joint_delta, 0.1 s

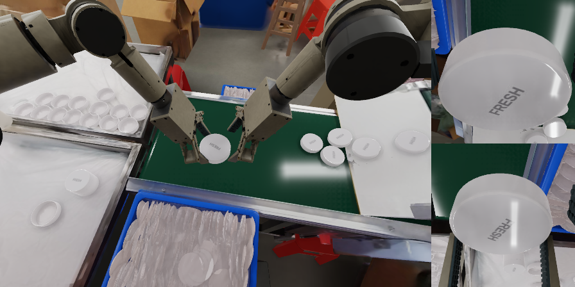R joints 35 96 162 70 110 -54 -19, 526 -38 236, 1 37 -93, -100 2 0, 75. L joints -43 98 11 -48 56 -73 40, 529 25 217, -3 -38 -92, 100 -4 -2, 73. Base. Head 0 60. Camera 302 -1 637, 50 0 -87, 0 -100 0

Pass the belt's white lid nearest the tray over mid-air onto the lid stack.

R500500500500500500500499 L503487502494502501505483 B500500500 E500500
